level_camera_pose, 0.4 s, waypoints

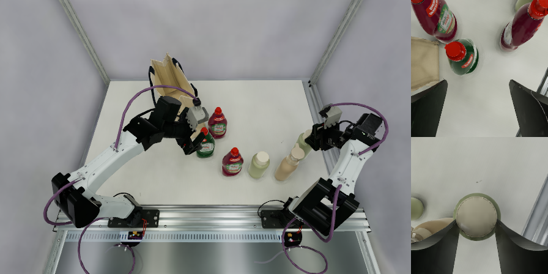R 403 746 441, -34 61 72, 91 3 40, 46. L -45 710 423, 70 63 33, 42 0 -91, 85. Camera 938, -1 86 52, 100 1 0
R601686360466561572591503540046 L489678356570563533542500409085

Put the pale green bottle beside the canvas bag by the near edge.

R604683353471554579594501533002 L485677361557577530546501411085
